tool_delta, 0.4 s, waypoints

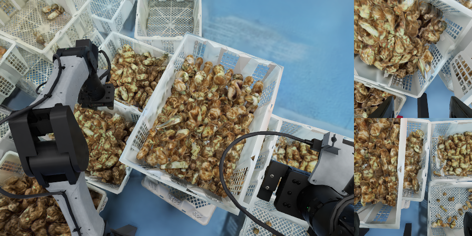R 221 432 42, 16 88 44, 94 0 -34, 98. L -241 707 311, -1 100 -7, 100 1 5, 51. Camera 1119, 1 93 36, 100 -1 0

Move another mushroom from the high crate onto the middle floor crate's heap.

R500500500 L473581404501509563501
